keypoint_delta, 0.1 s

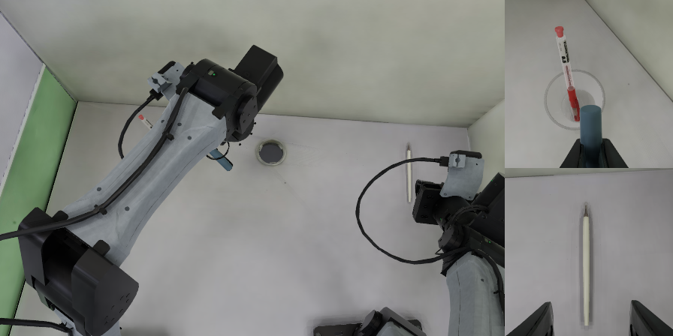R 340 666 226, 9 70 70, 99 -1 -12, 44. L -114 573 312, -48 78 40, 65 0 76, 10. Camera 765, 0 93 37, 100 0 0

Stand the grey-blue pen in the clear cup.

R498502497493503499502504498 L499498502485492495499492510
